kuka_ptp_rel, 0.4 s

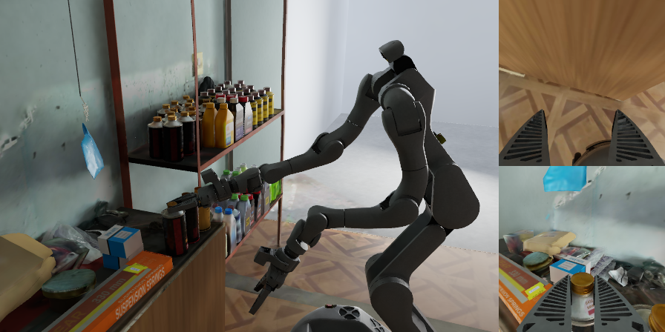R joints -24 0 -31 -57 15 -4 -7, 793 45 -54, 91 32 -26, 33 -94 0, 41. L joints 67 -1 1 -103 0 55 0, 447 216 -323, 51 -2 -86, -1 -100 2, 119. Base. Camera 283 1613 706, 12 -93 -34, -99 -13 0

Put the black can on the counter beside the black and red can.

R: PTP_REL {A1 -0.20, A2 0.31, A3 0.61, A4 -0.32, A5 -0.60, A6 -0.40, A7 0.21}
R: GRIP(0.0)
